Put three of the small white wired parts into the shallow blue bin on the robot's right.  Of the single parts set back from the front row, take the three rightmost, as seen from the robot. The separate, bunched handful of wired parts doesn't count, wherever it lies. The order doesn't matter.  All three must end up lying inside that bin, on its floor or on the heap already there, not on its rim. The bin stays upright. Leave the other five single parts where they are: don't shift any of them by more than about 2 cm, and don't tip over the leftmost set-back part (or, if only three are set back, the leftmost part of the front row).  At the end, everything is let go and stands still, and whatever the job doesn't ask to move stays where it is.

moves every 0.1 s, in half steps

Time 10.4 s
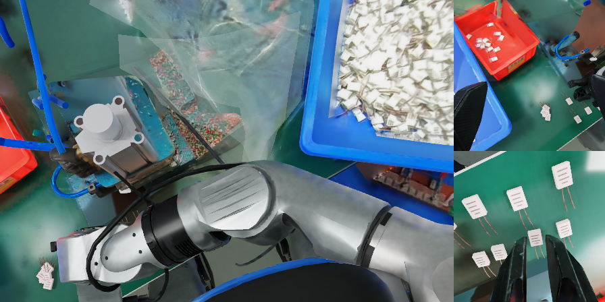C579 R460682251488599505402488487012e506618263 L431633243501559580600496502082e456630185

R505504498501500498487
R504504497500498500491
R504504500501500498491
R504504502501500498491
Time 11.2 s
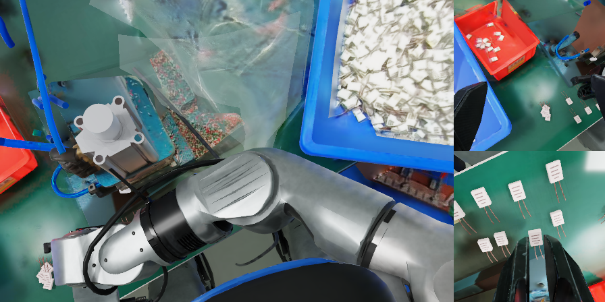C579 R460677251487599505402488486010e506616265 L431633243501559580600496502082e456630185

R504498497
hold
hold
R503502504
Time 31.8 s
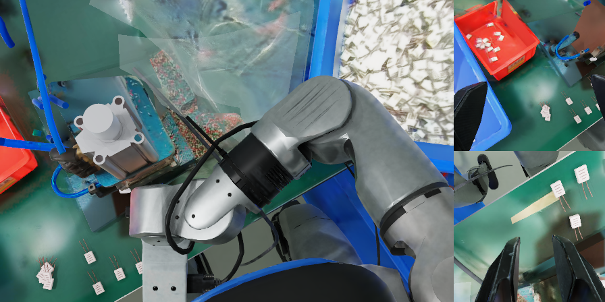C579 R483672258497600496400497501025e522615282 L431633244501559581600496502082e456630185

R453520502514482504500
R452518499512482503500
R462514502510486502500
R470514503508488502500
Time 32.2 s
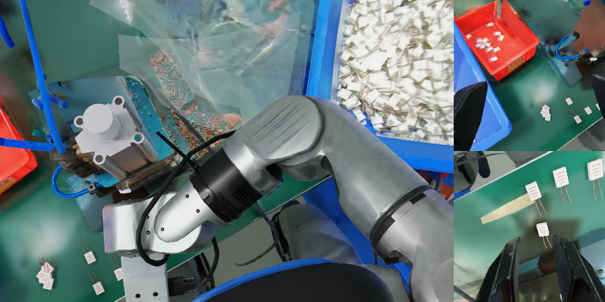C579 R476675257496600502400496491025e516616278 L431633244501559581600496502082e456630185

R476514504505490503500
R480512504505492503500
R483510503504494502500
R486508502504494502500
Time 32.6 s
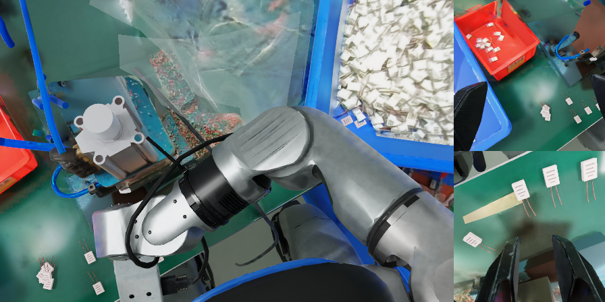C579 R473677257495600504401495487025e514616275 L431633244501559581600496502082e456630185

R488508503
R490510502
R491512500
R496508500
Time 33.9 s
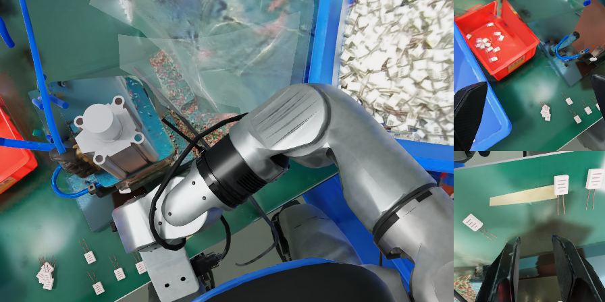C579 R480677260494600504408497461025e518613281 L431633244501559581600496502082e456630185

R545496508501454498500
R543498507501458498500
R531500504501470498500
R525500503501474498500
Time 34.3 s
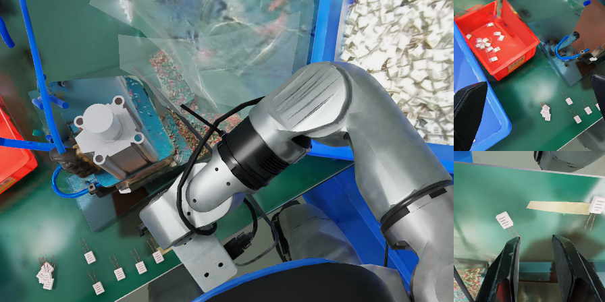C579 R486677262494600504419498442025e522610284 L431633244501559581600496502082e456630185

R522502506502476501500
R523502508503478499500
R517502506501482498500
R514504504501486498500
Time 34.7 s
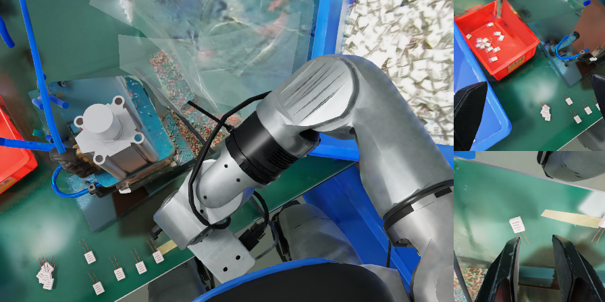C579 R490677262494600504426498432025e523608286 L431633244501559581600496502082e456630185

R513506506500488500500
R512506508502490501500
R513508506502490501500
R511506505500492500500
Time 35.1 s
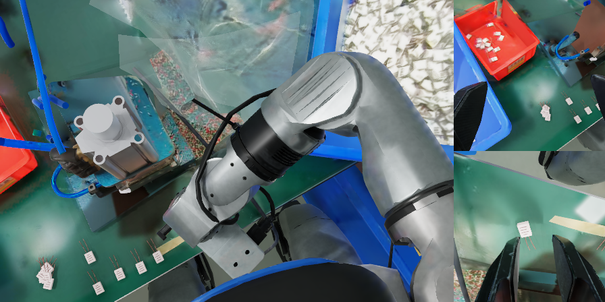C579 R491679263493600504431498428025e524608286 L431633244501559581600496502082e456630185

R509504504
R505502503
hold
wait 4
R506502507501498498500
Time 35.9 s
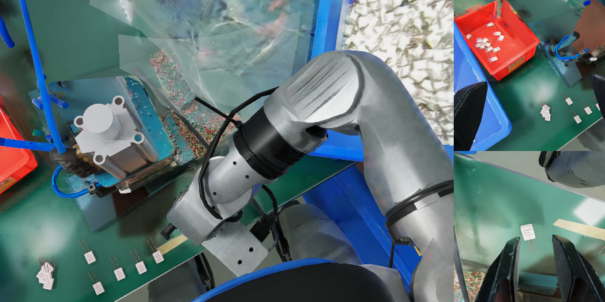C579 R492679263494600503432498427025e525608286 L431633244501559581600496502082e456630185

R506502510501496498500
R510502511500492500500
R506500510502494501500
R503504508
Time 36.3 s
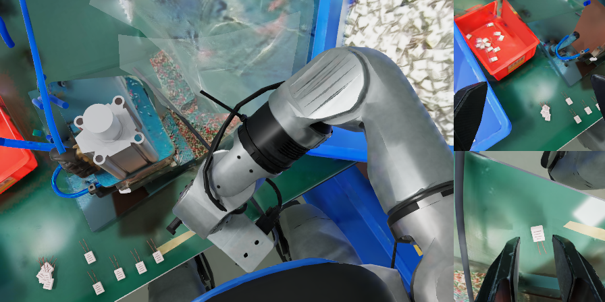C579 R494680265494600503434498425025e526607287 L431633244501559581600496502082e456630185

R500508500
R497510501
R498512499
R498510499
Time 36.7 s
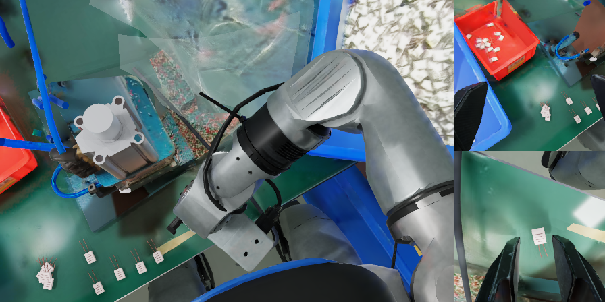C579 R494681265494600504434499425025e526608287 L431633244501559581600496502082e456630185

R501510498
R499510497
R499510497
R500500500
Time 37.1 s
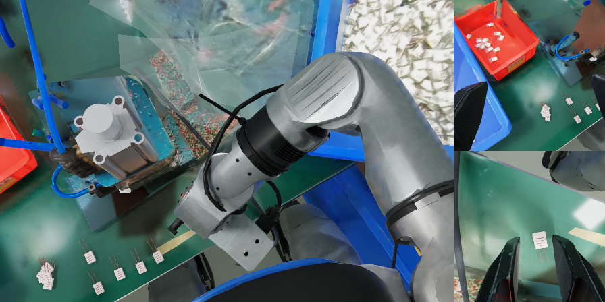C579 R494682265494600504435499424025e525609286 L431633244501559581600496502082e456630185

R500500500
R501498498
hold
R500500500
R500502500
R500502500500500500475
R500502500500500500475
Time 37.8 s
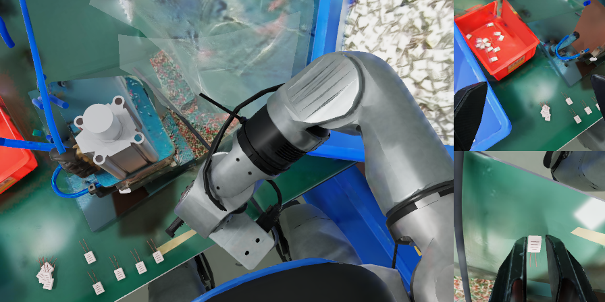C579 R494682266495600504434500424011e525609286 L431633244501559581600496502082e456630185

R497502496499500502487
R497502496499500502492
R497502496499500502492
R497502496499500502492
R497478496
R497454496
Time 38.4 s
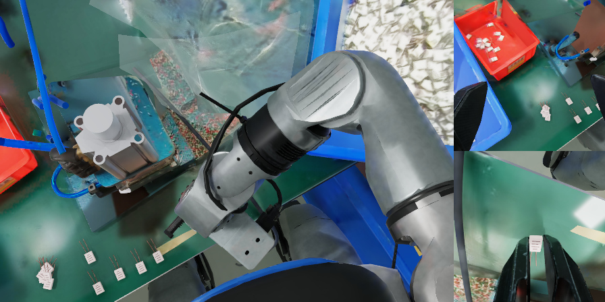C579 R494681266494600505435499424009e526608287 L431633244501559581600496502082e456630185

R498458495
R497478492
R498494495
R496496498
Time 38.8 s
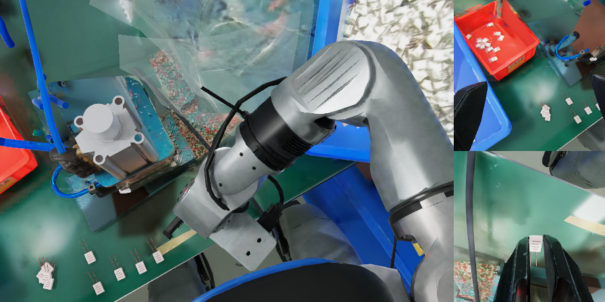C579 R494677265494600504435499424009e527605288 L431633244501559581600496502082e456630185

R496496498
R496498498
R498498499
R496498498
R498498499
R498498499
R498498499
R498498499
R498498499
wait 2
R507486499497512496492
R516472499493522492492
R529462500489532490492
R532458502486536491492
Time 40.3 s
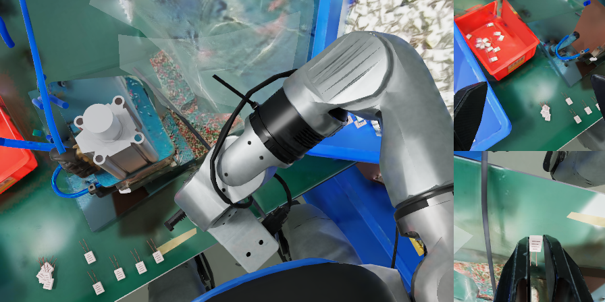C579 R497672266498600501425499434009e530603289 L431633244501559581600496502082e456630185

R538460504486540491492
R538462509486540491492
R541464512486540493492
R542466515484540492492
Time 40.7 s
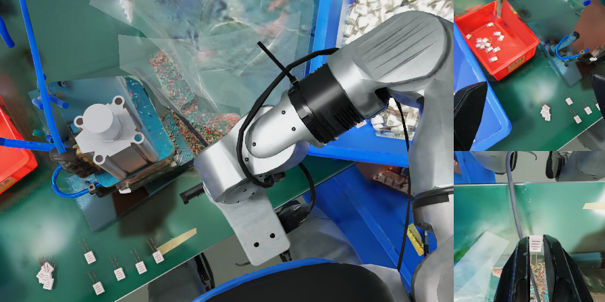C579 R504666269502600493410499455009e540599292 L431633244501559581600496502082e456630185

R542470518483538494492
R542472518483538494492
R544474519484538497492
R544474519484540497492
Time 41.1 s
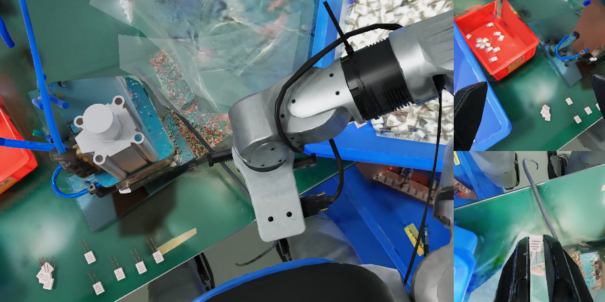C579 R512661274503599485402499479009e551596291 L431633244501559581600496502082e456630185

R543476520483540499492
R543478520485540499492e567492481
R544480525484540501492e564494477
R544482529486540502492
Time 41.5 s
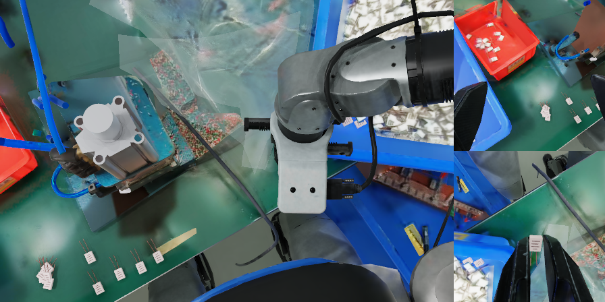C579 R520657278498597476400499505009e563593288 L431633244501559581600496502082e456630185

R540484532488538503492
R542488533488540503492
R541492535487540505492
R539494538487542505492
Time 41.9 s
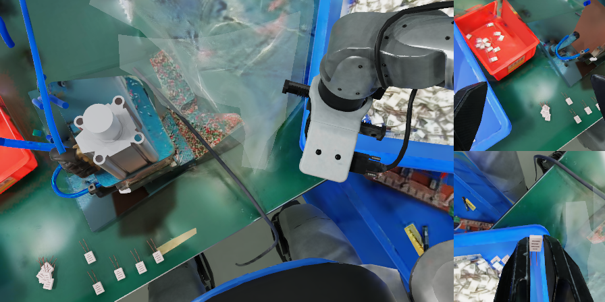C579 R528655284491595471404500529009e570591283 L431633244501559581600496502082e456630185

R538500538487542505492
R538502538489544506492
R540510537490544506492
R540514537490544506492
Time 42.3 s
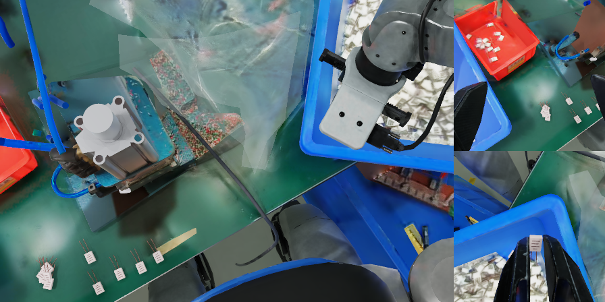C579 R534656290481593468414500552009e574592280 L431633244501559581600496502082e456630185

R540522532490544506492
R539526529490544506492
R539534525492546507492
R538538522494546508492
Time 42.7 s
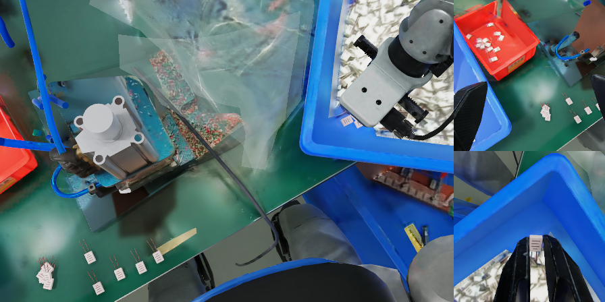C579 R541661294469590469430501572009e576595279 L431633244501559581600496502082e456630185

R536544517494546508492
R536548517494544508492
R534552512496544509492e510542487
R536552513496544509492e511544485
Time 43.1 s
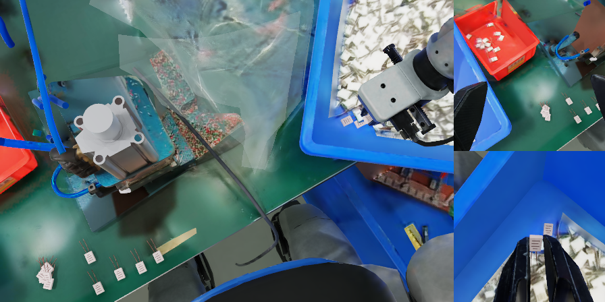C579 R547671295458587473451503587009e577600277 L431633244501559581600496502082e456630185

R528540515500538509492
R519532520503532508492
R521524512502526505492
R519520507501520503492
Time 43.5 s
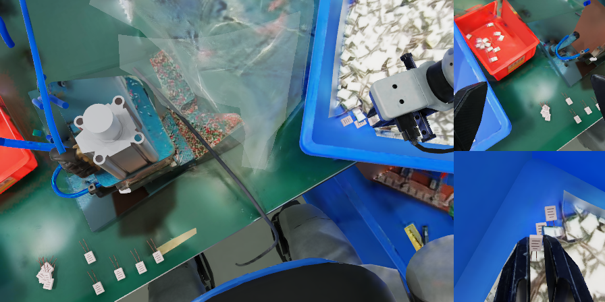C579 R549676297450585481467502594009e578606276 L431633244501559581600496502082e456630185

R515514505502512501492
R510514502502506501492
R508510502500504500517
R508506502501502498517
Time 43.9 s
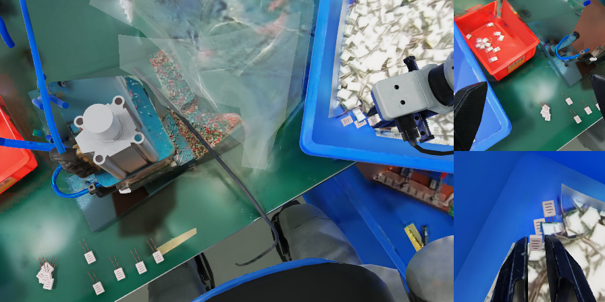C579 R550678297448584483470500595017e578608275 L431633244501559581600496502082e456630185

R511502501499502497514
R510502498
R509502500
R509502500
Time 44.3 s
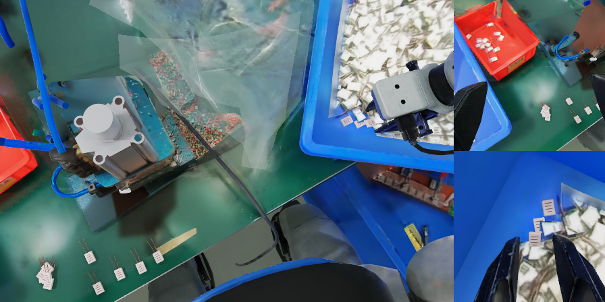C579 R550678297448584483470501595026e578607275 L431633244501559581600496502082e456630185

R509502500
R509482500
R509462500
R507428499
R506408496
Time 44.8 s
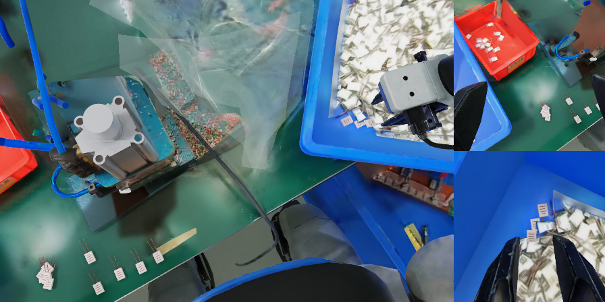C579 R551669298449585484470500595026e580601274 L431633244501559581600496502082e456630185

R505396494
R502396492
R501434494
R502472496
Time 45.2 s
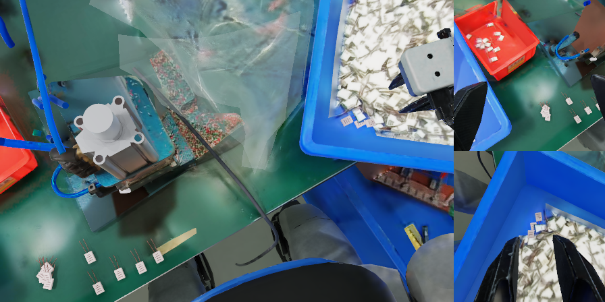C579 R550654298449584484470500595026e583589270 L431633244501559581600496502082e456630185

R502498496
R506500501
R506500501
R507500503
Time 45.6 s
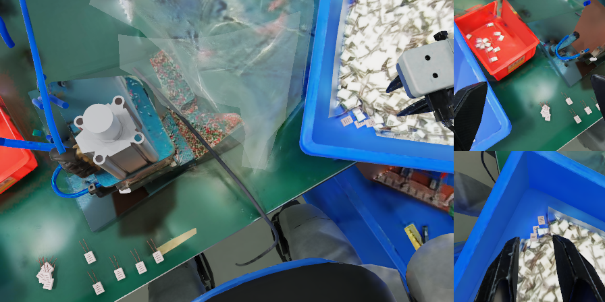C579 R550654297449584483470501595026e583589270 L431633244501559581600496502082e456630185

R507500503
R507500503
R507500503
R507500503
R507500503
R505500503
R504500502
hold
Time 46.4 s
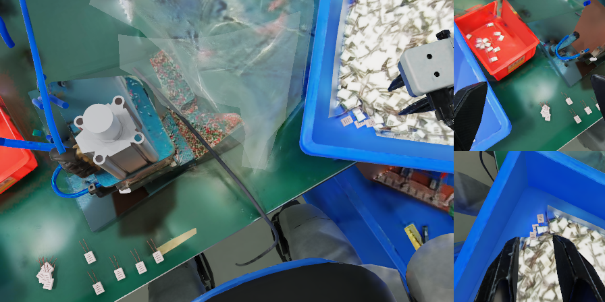C579 R550654297449584483470501596026e583589270 L431633244501559581600496502082e456630185

hold
hold
hold
hold
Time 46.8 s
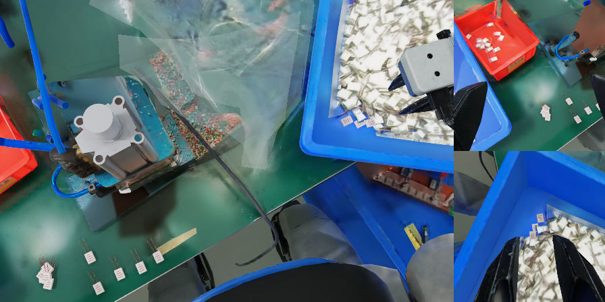C579 R551654297449584483471501596026e583589270 L431633244501559581600496502082e456630185

hold
hold
hold
hold
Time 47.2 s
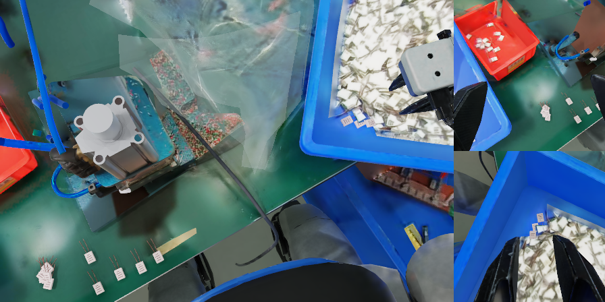C579 R551654297449584483471501596026e583589270 L431633244501559581600496502082e456630185

hold
hold
hold
hold
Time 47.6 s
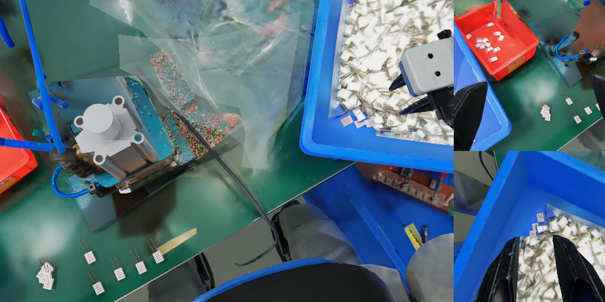C579 R551654297449584483471501596026e583589270 L431633244501559581600496502082e456630185

done
